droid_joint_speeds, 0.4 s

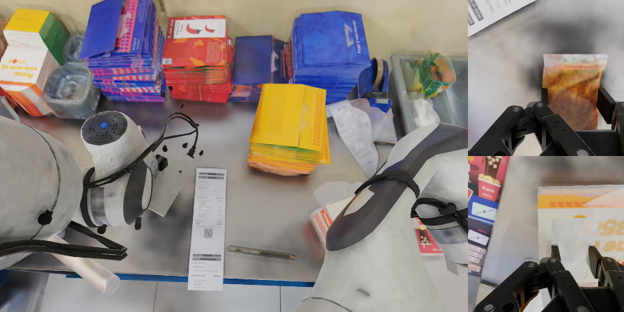R joints -67 -64 70 -168 76 112 -82, 322 -343 127, 15 7 -99, -36 93 1, 34. L joints -55 12 35 -157 -25 166 -63, 373 207 10, 1 0 -100, -91 41 -1, 55. Camera 152 3 753, 41 1 -91, 4 -100 1

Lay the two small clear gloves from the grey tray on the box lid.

[-0.02, 0.01, 0.00, 0.01, 0.00, 0.00, -0.01, 0.86, 0.01, 0.00, 0.00, 0.00, 0.00, 0.00, 0.00, 0.67]
